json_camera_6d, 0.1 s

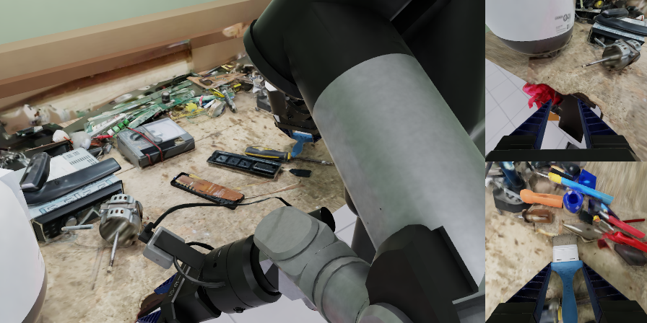R 155 -62 1127, 21 33 92, 93 22 -29, 58. L -141 221 680, -78 35 52, 28 -56 78, 55. Camera 637, 0 -81 -59
{"right": {"position": [0.155, -0.062, 1.127], "rotation": [0.297, -0.918, 0.265, 0.931, 0.217, -0.293], "gripper": 0.058}, "left": {"position": [-0.141, 0.221, 0.680], "rotation": [-0.563, -0.755, -0.337, 0.279, -0.557, 0.782], "gripper": 0.055}}

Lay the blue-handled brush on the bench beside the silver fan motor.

{"right": {"position": [0.153, -0.065, 1.127], "rotation": [0.301, -0.917, 0.262, 0.931, 0.223, -0.291], "gripper": 0.017}, "left": {"position": [-0.141, 0.221, 0.681], "rotation": [-0.563, -0.755, -0.337, 0.279, -0.557, 0.782], "gripper": 0.056}}
